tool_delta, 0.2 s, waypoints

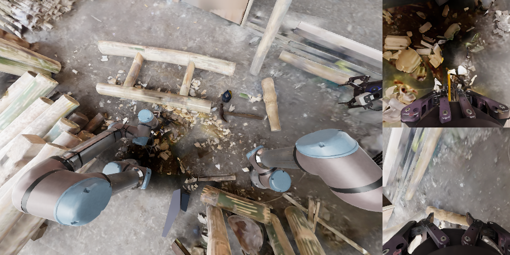R 786 644 346, -16 94 32, 7 33 -94, 88. L -265 966 236, 0 100 -1, -81 0 58, 20. Camera 969, -2 97 25, 100 2 0

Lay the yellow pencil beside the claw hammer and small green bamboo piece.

R500500500 L499500499500499500480
